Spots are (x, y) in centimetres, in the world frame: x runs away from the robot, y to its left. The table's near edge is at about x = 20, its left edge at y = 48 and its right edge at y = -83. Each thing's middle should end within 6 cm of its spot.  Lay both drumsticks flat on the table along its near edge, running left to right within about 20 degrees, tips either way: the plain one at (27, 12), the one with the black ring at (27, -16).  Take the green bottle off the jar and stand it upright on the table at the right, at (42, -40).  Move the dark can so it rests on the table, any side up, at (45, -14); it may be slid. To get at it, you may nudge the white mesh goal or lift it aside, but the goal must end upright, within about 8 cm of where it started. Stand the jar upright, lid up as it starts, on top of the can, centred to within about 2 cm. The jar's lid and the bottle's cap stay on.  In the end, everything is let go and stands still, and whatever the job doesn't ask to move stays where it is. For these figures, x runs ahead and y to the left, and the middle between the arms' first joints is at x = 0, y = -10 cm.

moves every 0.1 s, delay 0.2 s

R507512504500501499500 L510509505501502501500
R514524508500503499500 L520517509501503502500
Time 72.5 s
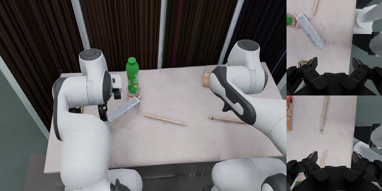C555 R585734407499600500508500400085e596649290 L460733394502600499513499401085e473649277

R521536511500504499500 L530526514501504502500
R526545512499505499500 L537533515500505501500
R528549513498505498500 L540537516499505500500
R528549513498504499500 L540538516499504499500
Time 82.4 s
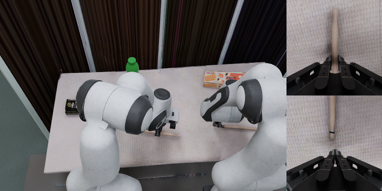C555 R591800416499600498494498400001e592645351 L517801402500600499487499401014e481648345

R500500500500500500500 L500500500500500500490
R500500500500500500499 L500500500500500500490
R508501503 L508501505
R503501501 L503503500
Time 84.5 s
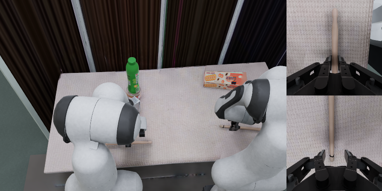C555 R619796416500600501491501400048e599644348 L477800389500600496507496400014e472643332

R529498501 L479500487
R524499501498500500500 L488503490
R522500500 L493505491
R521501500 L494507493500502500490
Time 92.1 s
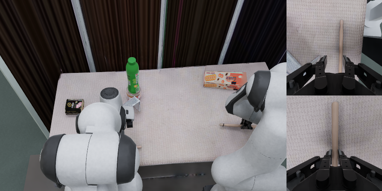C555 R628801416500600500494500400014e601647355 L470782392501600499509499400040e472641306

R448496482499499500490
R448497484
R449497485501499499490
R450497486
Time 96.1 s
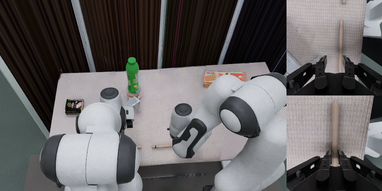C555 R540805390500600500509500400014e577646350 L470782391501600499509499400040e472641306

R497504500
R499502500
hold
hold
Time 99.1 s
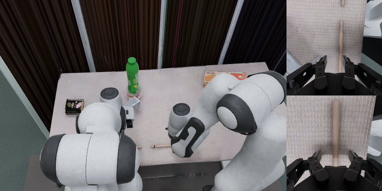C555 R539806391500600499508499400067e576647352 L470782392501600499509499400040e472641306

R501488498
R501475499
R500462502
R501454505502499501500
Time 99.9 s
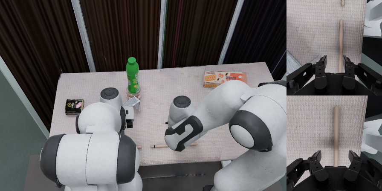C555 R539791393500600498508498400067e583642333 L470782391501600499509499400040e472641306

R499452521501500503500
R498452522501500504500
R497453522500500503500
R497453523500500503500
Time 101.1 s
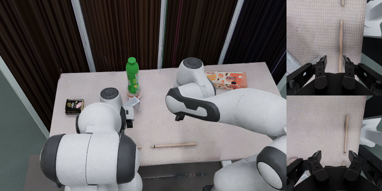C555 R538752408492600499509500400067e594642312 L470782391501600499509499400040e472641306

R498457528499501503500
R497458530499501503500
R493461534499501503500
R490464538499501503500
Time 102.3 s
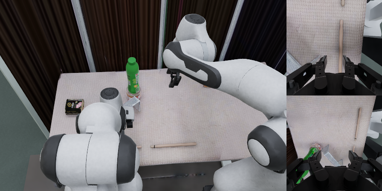C555 R528723433483599500509502400067e590641326 L470782391501600499509499400040e472641306

R465507553497501502500
R462507552497501502500
R459507549497501502500
R457507548497502502500
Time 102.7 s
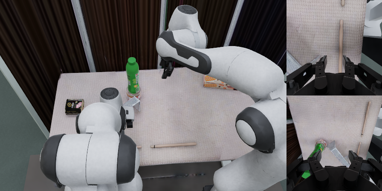C555 R519723445480598499510501401067e585642339 L470782391501600499509499400040e472641306

R455508545498503502500
R454508544498504502500
R455509540498504502500
R459509536498504501500
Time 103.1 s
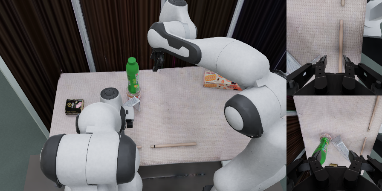C555 R507723455477597499512501401067e580646351 L470782391501600499509499400040e472641306

R464510533498504500500
R475510527498504500500
R479510525498504499500
R483510523498504499500
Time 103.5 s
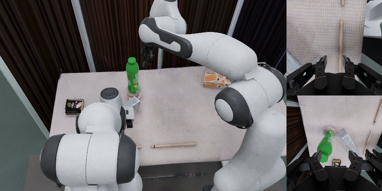C555 R498723460474597498512501401067e577649358 L470782391501600499509499400040e472641306

R483509521499504499500
R484510520499504498500
R485510519499504498500
R486511518499504498500
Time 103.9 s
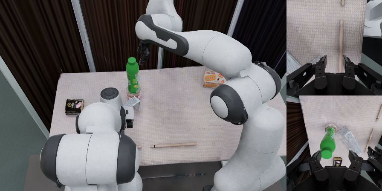C555 R494723463473596497512500401067e574652362 L470782391501600499509499400040e472641306

R487511519499504498500
R487512518500504498500
R490512517500505498500
R492512515500505497500
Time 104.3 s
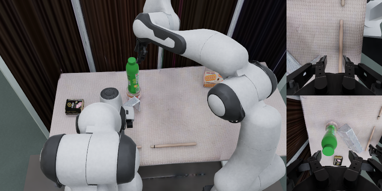C555 R492722464472596496512500401067e573653364 L470782391501600499509499400040e472641306

R495511514500504497500
R496511514500504497500
R497511513500504497500
R497512513500504497500
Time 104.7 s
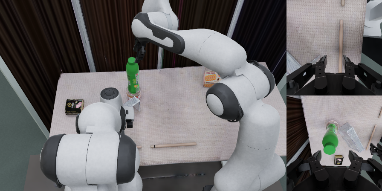C555 R491722465472596497512500401067e572654365 L470782391501600499509499400040e472641306

R497511512500503497500
R498509509500502498500
R499504506
R501500503
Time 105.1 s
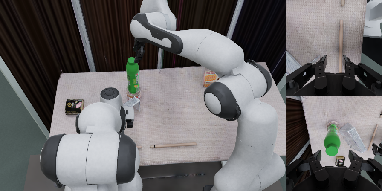C555 R490725467474597497509499400067e571656367 L470782391501600499509499400040e472641306

R502497500
R502496498
R502497497
R502499497
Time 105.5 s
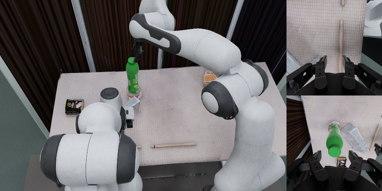C555 R490726468474597497508499400067e571657369 L470782391501600499509499400040e472641306

R502500497
R502500497
R502500497
R502500497
R502500497
R497507497
R494513497
R493514498
R492516500
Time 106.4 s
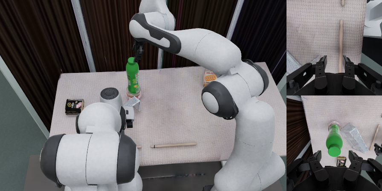C555 R489727467475597496509498400067e570657368 L470782391501600499509499400040e472641306

R491516504
R492517506
R492515507
R492515508
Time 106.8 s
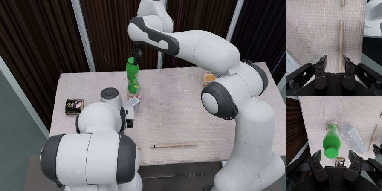C555 R488729466476597496510498400067e570657368 L470782391501600499509499400040e472641306

R492514508
R492515508
R492515507
R493513507
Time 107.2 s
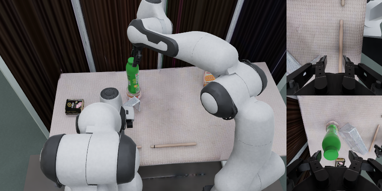C555 R488732466476597496509498400067e570657369 L470782391501600499509499400040e472641306

R493510507
R494507508
R494506508
R494506508
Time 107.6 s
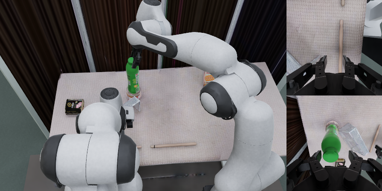C555 R487734466476597496510498400067e569658369 L470782391501600499509499400040e472641306

R494506508
R495506507
R496504505
R497502503
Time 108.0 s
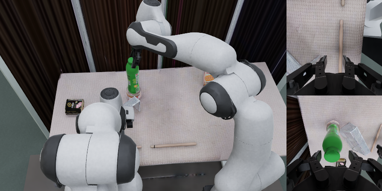C555 R486735467475597497509499400067e569658369 L470782391501600499509499400040e472641306

R498499502
R499497501
R499497501
R499497501
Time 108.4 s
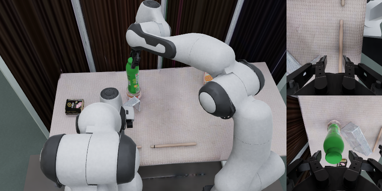C555 R486736467475597497508500400067e569658370 L470782391501600499509499400040e472641306

hold
hold
hold
hold
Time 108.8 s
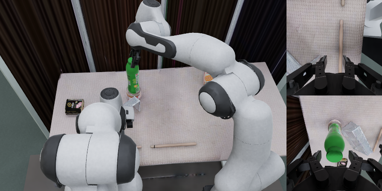C555 R486735468474597498508500400067e569659370 L470782391501600499509499400040e472641306

hold
hold
hold
hold
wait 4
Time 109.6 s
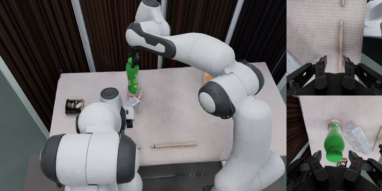C555 R486735468475597497509500400067e569659370 L470782391501600499509499400040e472641306

R501500500500500500460 L498486501501500500515
R501500500500500500460 L497472502501500501515
R501500500500500500460 L489462506501498501513
R500500499500500500460 L481455508501497500500
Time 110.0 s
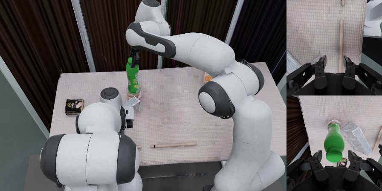C555 R486735468475597497509499400051e569659370 L469779392500600500509499400053e472641303

R500500499500500500460 L470461511500495500500
R500500499500500500462 L463470513500493500500
R503491498500500500463 L458482514499493499500
R507481497500500500463 L457491515498493499500
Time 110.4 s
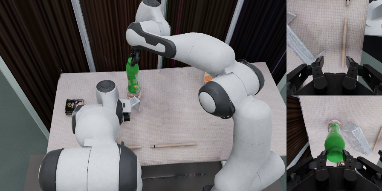C555 R486735468475597497509499400037e569659370 L462769397499600502515503401055e473642299

R520478492500500500463 L457496516497494498500
R532475488 L457499518496495498500
R542474484 L457501520496495498500
R549474478 L456501522496495498500
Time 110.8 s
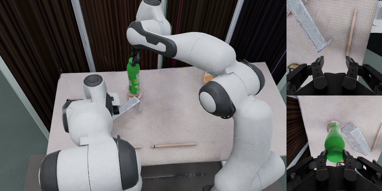C555 R489734468476597496508498400037e570657369 L451768401498600503523503403055e472641302

R552476473502498502490 L455502523497495498500
R552477470502498503490 L455503523497495498500
R551479469501498503490 L455505523497495498500
R551481469502499503490 L455506523497494498500
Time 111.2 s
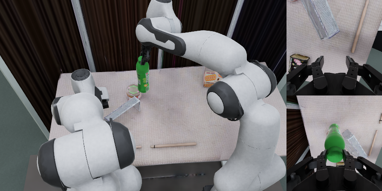C555 R504730465477597496507498400037e576652362 L437768407499600502531502405055e469641312

R551482469502499503490 L455508523498494499500
R550483469502499504490 L454510523498494499500
R550484470502498504490 L454512523498494499500
R550485470502498504490 L454514523499494499500
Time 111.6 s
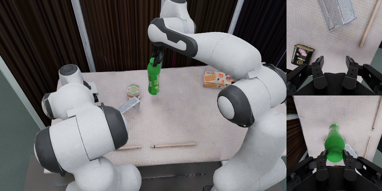C555 R516728460478597496507497400037e581647355 L427769412499600501538501408055e465641321

R550486471502498504490 L454516524499494499500
R549487470502499504490 L455518524499494499500
R549488470502499504490 L456521524499494499500
R548488470502499505490 L457522525500493499500
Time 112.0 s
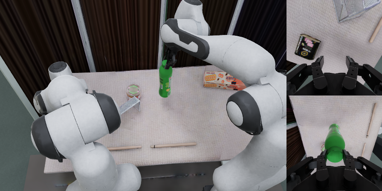C555 R530727455478597496507497400037e585644347 L414773418499600500545501411055e459643331

R548489470503499505490 L458525525500493498500
R547490471503499505490 L459526525500492498500
R547492471503498505490 L460527524500492498500
R546494471503498505490 L460528524501492498500
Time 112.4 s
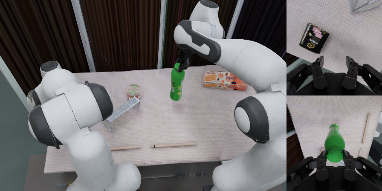C555 R545727450478598496507497400037e589642339 L403779423499600500551500414055e453648342

R545496471503498505490 L461530523501492499500
R544499472503499505490 L461531523501492499500
R543501472503499505490 L471523518500494499500
R543504473503499504490 L481514513500496499500
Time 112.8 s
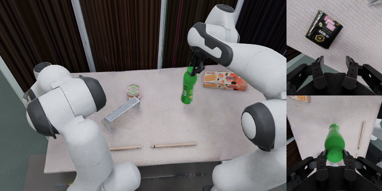C555 R559728445478597495507497400037e592641332 L393787428499600500558500418055e448653351

R542507473503499504490 L489505509
R542509475504498504490 L494499507
R541512476504498503490 L496496505
R541514478505498503490 L497496503
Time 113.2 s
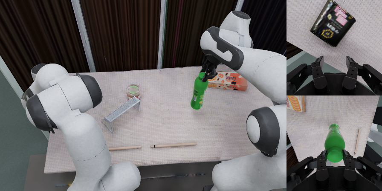C555 R572732440477597494507495400037e594641328 L389792430499600499560500420055e444657356

R540517479505498502490 L497497501
R539518480506499502490
R537518481506499502490
R534515482506499502490 L502501499
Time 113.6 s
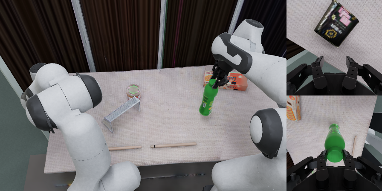C555 R584739435476597493507494400037e595641325 L388791432499600500562501421055e444657356

R527510484506498502490 L502501499
R520509487506498502490 L502501500
R514508490506498502490
R510507492506498502490
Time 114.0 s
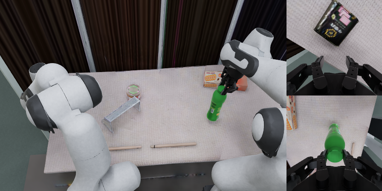C555 R594745431476597493507495400037e596641324 L388791431500600500561500421055e444657356

R508506493505498502490
R506503494505499502490
R504502496505499502490
R503503497505499502490
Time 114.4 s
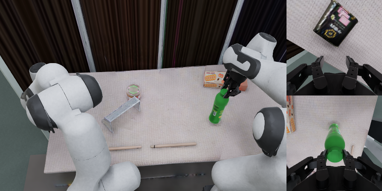C555 R596748430476597493507495400037e597641324 L388791431500600500561500420055e445658357

R502505498505499502490
R501506498505499502490
R501506499505499502490
R501504500505499502490
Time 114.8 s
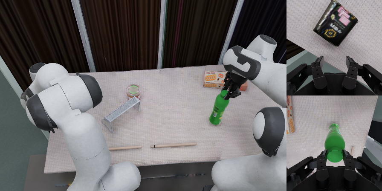C555 R596750429476597494507495400037e597641324 L388791431500600500561500420055e444658357

R501501500505499502490
R501500500505499502490
R500500500504499502490
R500500500504499502529 L503509502
